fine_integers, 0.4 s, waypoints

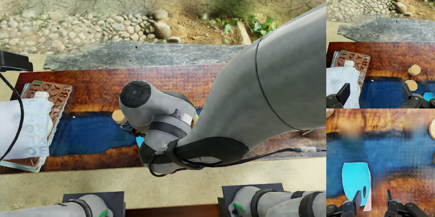R 272 64 57, 3 -2 -100, 0 -100 2, 47. L 350 363 397, 49 1 -87, 1 -100 -1, 90. Camera 82 18 720, 42 -1 -91, -5 -100 -1
27165,6358,5743,31177,52,456,4658,35038,36274,39665,-30270,-133,-7986,8960

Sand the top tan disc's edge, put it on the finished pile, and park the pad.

27330,7308,2408,31398,123,-27,3475,35038,36274,39666,-30270,-132,-7987,8960
